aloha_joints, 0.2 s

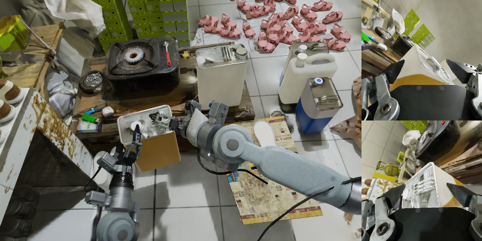R joints -1 57 -42 101 130 -4 35, 584 120 493, 57 67 -47, 14 -64 -75, 101. L joints 76 -67 -21 -119 -62 -7 -17, 549 222 493, 100 -2 4, -4 -69 72, 101. Camera 150 -8 1166, 53 8 -84, 1 -100 -9
[1.333, -1.172, -0.368, -2.078, -1.089, -0.121, -0.297, 1.00, -0.017, 1.003, -0.730, 1.771, 2.261, -0.074, 0.616, 1.00]

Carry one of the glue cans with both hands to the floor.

[1.339, -1.193, -0.326, -2.033, -1.072, -0.152, -0.200, 1.00, -0.054, 1.043, -0.746, 1.768, 2.227, -0.081, 0.514, 1.00]
